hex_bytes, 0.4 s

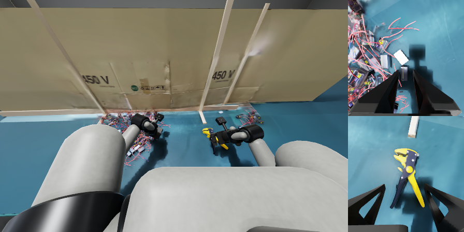R 267 548 349, -17 87 47, 96 3 29, 90. L -107 565 388, 16 91 37, 90 2 -44, 32. Base. Camera 611, 0 71 70, 100 0 0

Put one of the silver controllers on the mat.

82A85073B7CC7F27F50018007F67F87FF8047F9A51800800800
